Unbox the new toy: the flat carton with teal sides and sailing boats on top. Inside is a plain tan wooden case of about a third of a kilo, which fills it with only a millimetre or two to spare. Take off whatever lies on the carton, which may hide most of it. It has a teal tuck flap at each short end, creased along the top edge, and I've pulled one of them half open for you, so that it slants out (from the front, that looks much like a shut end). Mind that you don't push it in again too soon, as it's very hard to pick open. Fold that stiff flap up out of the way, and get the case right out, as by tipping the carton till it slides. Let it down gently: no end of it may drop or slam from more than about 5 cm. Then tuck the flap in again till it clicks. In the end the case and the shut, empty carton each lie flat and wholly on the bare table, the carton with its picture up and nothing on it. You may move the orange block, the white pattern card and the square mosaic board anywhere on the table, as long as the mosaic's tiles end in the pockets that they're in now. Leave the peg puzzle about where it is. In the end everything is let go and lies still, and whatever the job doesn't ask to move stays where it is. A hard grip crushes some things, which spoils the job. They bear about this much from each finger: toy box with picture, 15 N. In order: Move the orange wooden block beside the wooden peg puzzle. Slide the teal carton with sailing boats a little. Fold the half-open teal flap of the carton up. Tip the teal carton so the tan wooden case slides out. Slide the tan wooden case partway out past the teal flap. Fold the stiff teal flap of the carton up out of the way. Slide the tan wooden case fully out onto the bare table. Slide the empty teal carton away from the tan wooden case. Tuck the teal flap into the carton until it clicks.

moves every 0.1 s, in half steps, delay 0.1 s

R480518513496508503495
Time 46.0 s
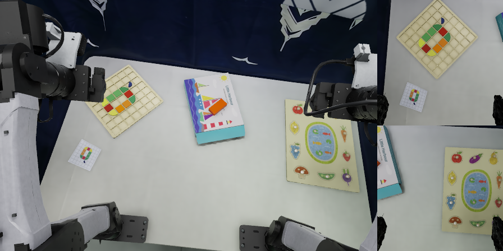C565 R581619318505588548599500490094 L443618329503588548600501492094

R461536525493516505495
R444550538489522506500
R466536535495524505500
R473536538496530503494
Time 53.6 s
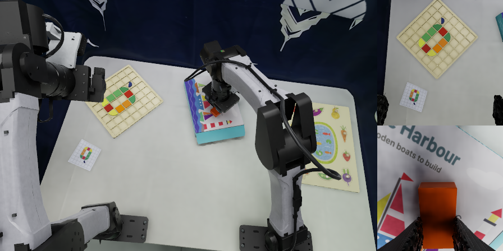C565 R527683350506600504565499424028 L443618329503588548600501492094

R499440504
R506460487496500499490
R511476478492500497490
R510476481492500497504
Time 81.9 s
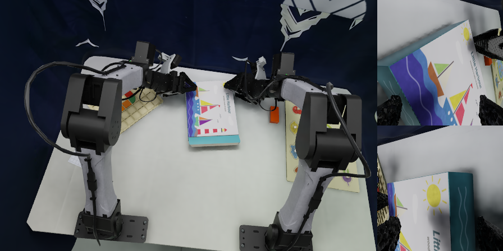C565 R540686369431562538566575497069 L504684367581558512559425470070

R503490508 L488516487489498508500
R501490506 L495504493494498503500
R501490504 L497498496
R501490504
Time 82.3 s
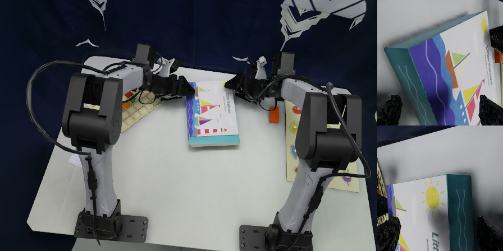C565 R540686370432562538566575497069 L503687365578562510562426475070

R501490504 L500496500
R501490504 L500496500
R501490504 L500496500
R501490504 L500496500
R501490504 L500496500
R501490504 L500496500
R500492502 L500496500
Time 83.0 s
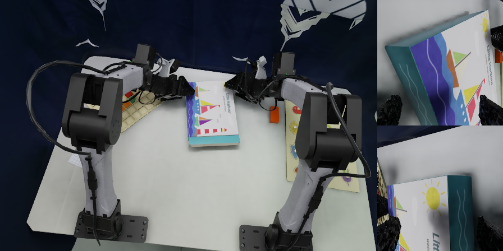C565 R540686370432562538566575497069 L503687365578562509562426475070

R500494500 L500496500
R500496500 L500496500
R500496500 L500496500
R500496500
R500496500
R500496500 L502496500
R492496499 L510496501
R484496498 L516496500
R477496497 L524496501
R471498496500498502500 L530494500
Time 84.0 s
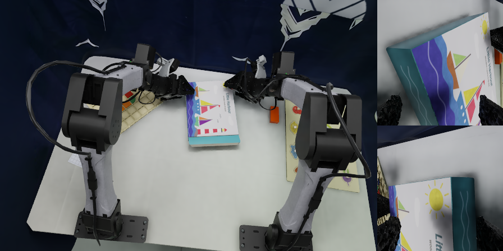C565 R538685370431562538566575498069 L503686366578562511562425476070

R466498490499496504500 L536490495501506496500
R464498485497494508500 L543484492503510494500
R454494476496490515500 L545476490507512489500
R441488467494484519500 L547468490508514483500
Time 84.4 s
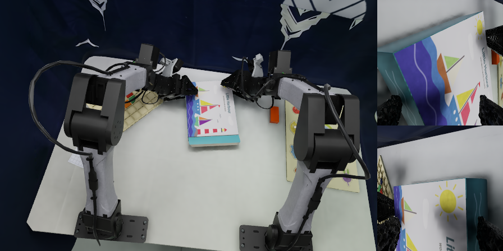C565 R537684370431561538566575499069 L506686365579561509561425475070

R435480464497480523500 L551456487510516481500
R428470461497478525500 L557446486511520478500
R428458461499478524500 L556434484513520476500
R428446459501476526500 L556422482515520476500
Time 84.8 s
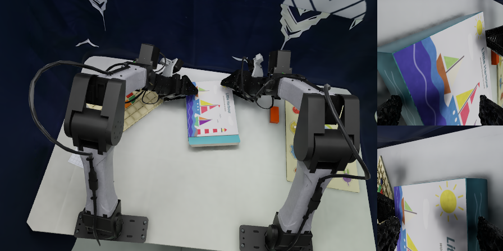C565 R537684370431561539566575499069 L506686365579561509561425476070

R428440447501474526500 L555416471515522476500
R429440437501470526500 L553410461515524476500
R432452414501466526500 L549416443515528476500
R434464396501462526500 L545426427515530476500
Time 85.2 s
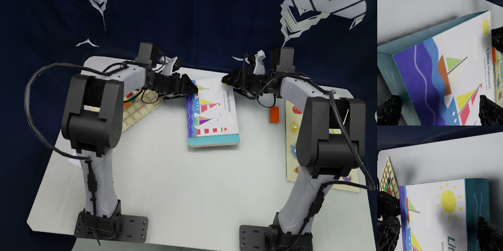C565 R536677369431559541566575504069 L505682364579560511561425473070

R435476375499458524500 L543436410513534476500
R438480369499456524500 L539440402513536476500
R444482366499456524500 L539440402515538474500
R448482366501458524500 L538440402515538474500
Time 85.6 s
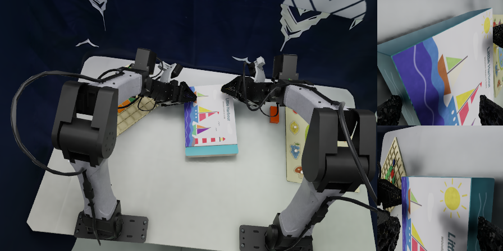C565 R535675357427559536566573515070 L504681353580560507559425469070

R450484365501458524500 L535444401515536474500
R452484367501460524500 L533446401515536476500
R455470377503462524500 L532434407517534476500
R458458384507464523500 L533422415521534477500
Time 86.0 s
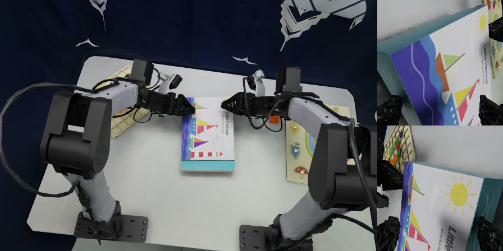C565 R534674343424558529565572526070 L503680342581559503556426462070

R460428394517468520500 L531396417531532476500
R460408398523472519500 L529376415537530477500
R460396392527474519500 L526364406544530478500
R459396388528474516500 L525364400546530480500
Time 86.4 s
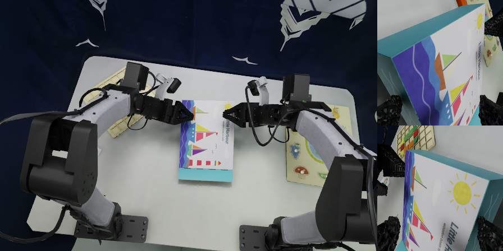C565 R533661332423555533564564542070 L502667334582556508551432448070

R460402384528476514500 L523370396546528484500
R462408384526476513500 L518374395547528486500
R463416386522476513500 L517380397543526486500
R469430391515480508500 L509394400537522491500
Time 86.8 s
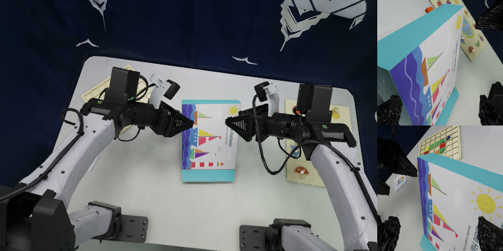C565 R529640318420545540559551562070 L503645320586548514542446427070

R481450406506486503500 L495422414526514499500
R485458415502490502500 L491436420520510501500
R489458431498492500500 L491442435515508504500
R490452443498492500500 L493436444515506504500
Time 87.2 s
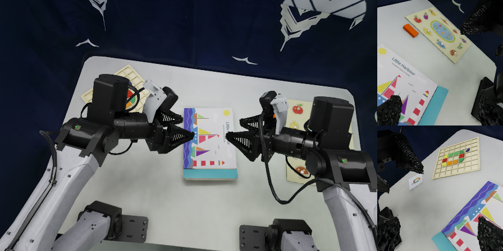C565 R528629306419540542557543570070 L502633308588544517537455419070

R492454455496494501500 L495432460513504506500
R493462463490496499500 L494434469511502507500
R496466466488496500500 L492438473509500509500
R496466470488496500500 L491442475507500509500
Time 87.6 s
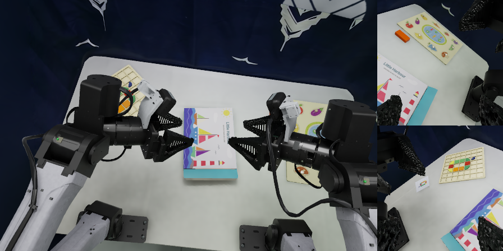C565 R527618301418539543556539573070 L501623303589543517536458417070

R498468472488498498500 L488442473507500509500
R499470474488498498500 L488444473507498509500
R498488482486498498500 L491464479505498509500
R499508490484500498500 L494482487505500507500
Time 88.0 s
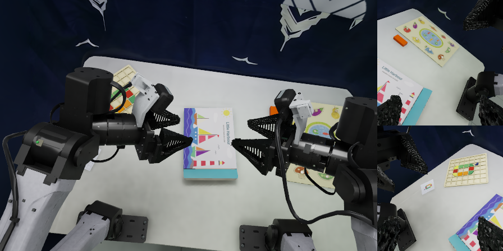C565 R527608296418538543556537574070 L501614300589543517536460416070

R499524496484500498500 L495494493503498508500
R500524500486500498500 L496494497505498507500
R500522502486500500500 L496492499507498505500
R500520502488500500500 L496490499509500505500
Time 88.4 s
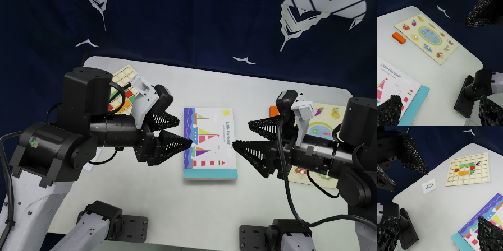C565 R527609295418539543556538573070 L500614299588545517537459417070

R500518502490498499500 L498490498508500503500
R501516504492500499500 L498494498506500503500
R501512504494500499500
R500508502
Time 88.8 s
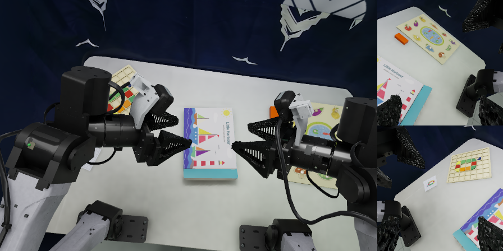C565 R527611296418541541557541572070 L500613299587546518538462416070

R500504500
hold
hold
hold
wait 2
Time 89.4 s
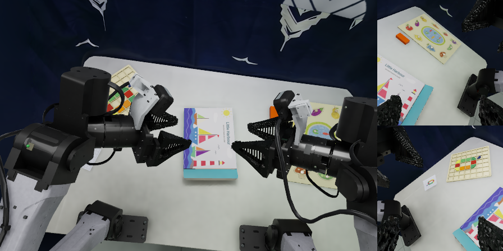C565 R527611296419541541557541571070 L500613299587546519538463415070

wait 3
R505524520492500501500 L500522518492496501500
R511548537484502500500 L500546534484494500500
R514554545480502501500 L500556542480492501500
R517556550482502500500 L501574550474490501500
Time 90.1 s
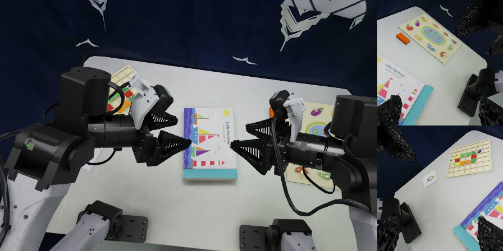C565 R528618299419546536557547567070 L499616301586547519539461417070

R519552550486502500500 L502582558470488502500
R516546544488502502500 L503574552474490499500
R516546548490502501500 L501574554473488497500
R517548554490504501500 L501578556471488498500
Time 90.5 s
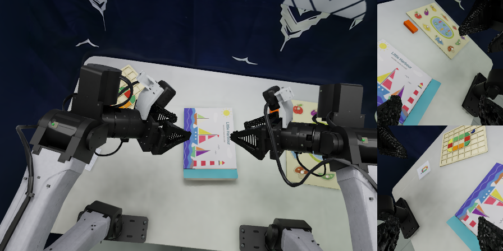C565 R530628306420551530558556559070 L499627308584552517544453424070

R517544554492504501500 L501570550473488497500
R520548558490504501500 L501574550471488498500
R522550562490504501500 L499576551471486498500
R522546558492504499500 L498572547471488498500
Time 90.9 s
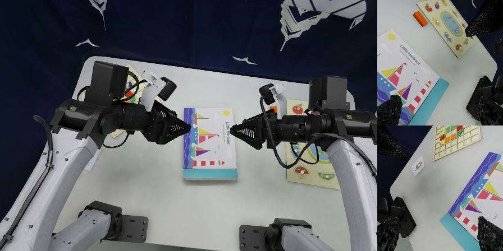C565 R532638313420554525558563551070 L499636316582555516549446432070

R522548560490504499500 L498578549469486498500
R522548562490504499500 L499580551469486498500
R522542560492506499500 L498578545471486498500
R525542565494506499500 L496582545469486498500
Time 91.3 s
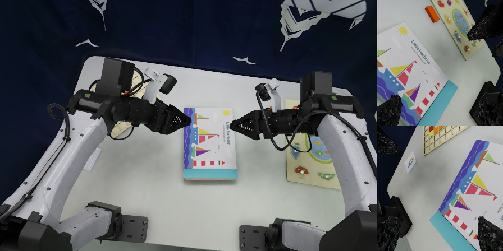C565 R534650319420557518559569541070 L499646323581557513553438442070

R525538569496506499500 L496584547469486498500
R525534569496506499500 L496578543471486498500
R525540569492506499500 L496580543470486500500
R525544569490506497500 L494580545470484500500
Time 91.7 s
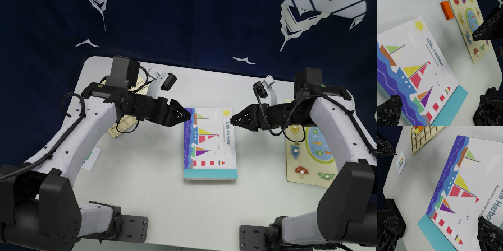C565 R536659327421559514560572534070 L499656330580559510556433452070

R525540565490506499500 L494574543472486500500
R524550561490506499500 L494576545476484499500
R524556557490506499500 L494574547480486499500
R523548549494506499500 L496566543484486498500
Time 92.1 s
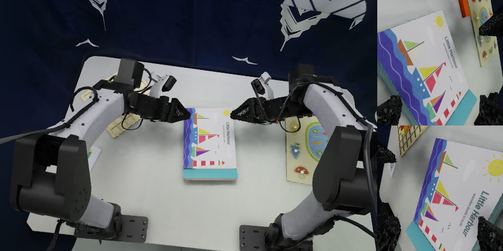C565 R539668334421561509561575527070 L499667335579561506559428464070

R517548540498506498500 L496568533486488500500
R514542530 L497562523492490499500
R510540529502504500500 L498562516492492499500
R509542523 L497564508490494499500
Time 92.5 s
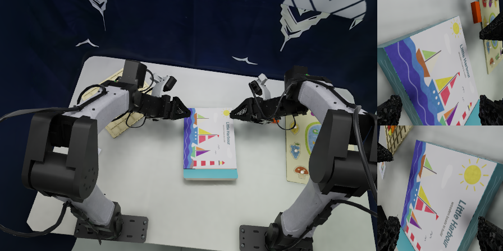C565 R540676338422562509562574526070 L499674340579561508560427466070

R506532515 L496558499488494500500
R504526512 L497554492488494500500
R499522508 L498552488488494502500
R497526506498506502500 L500554486488496502500
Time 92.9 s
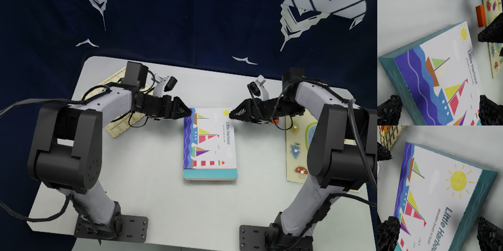C565 R540680339422562509562574526070 L500677341579560509559427466070

R497526506496506503500 L502556484486496502500
R495526507496506503500 L502554484486496502500
R493524507496504503500 L504554483486496502500
R493522505496504503500 L504552481486496502500
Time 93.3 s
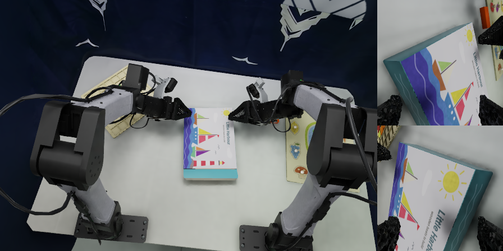C565 R540683339422562510563574526070 L500680342579561509560427466070

R495518505496504503500 L502548482486496502500
R497512504496504503500 L499542480486496502500
R499510504496504503500 L497538480486496500500
R499508504496504503500 L497538478484496502500
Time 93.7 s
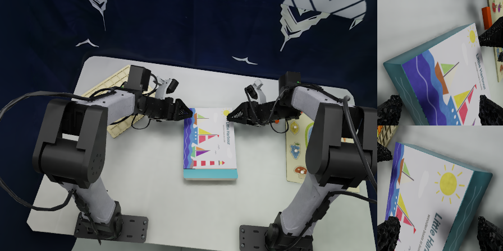C565 R539684339423562511563573526070 L501681342579560510560427466070

R498508502494504503500 L497538478484496502500
R498508502494504503500 L497538478484498502500
R498506502494502503500 L497534480486498502500
L498520488492498501500
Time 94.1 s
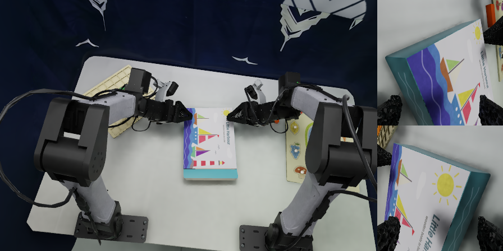C565 R539685339423562510563574524070 L501686340579561507561426471070

L499506496
R498494502
R499494504
R499494504
